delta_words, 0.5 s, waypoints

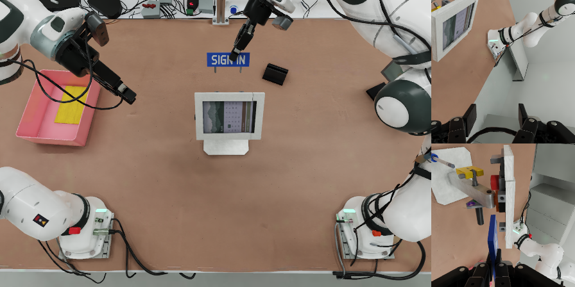R 54 647 535, -47 65 -60, 2 -67 -74, 7. L -205 544 325, 75 45 -48, 31 -88 -35, 59. Camera 1036, 0 93 36, 100 0 0

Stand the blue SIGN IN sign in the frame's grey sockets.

R right 4 down 19 near 23 tipnear 2 cw 1 tipright 2 close 7 L down 2 near 1 tipaway 0 close 1
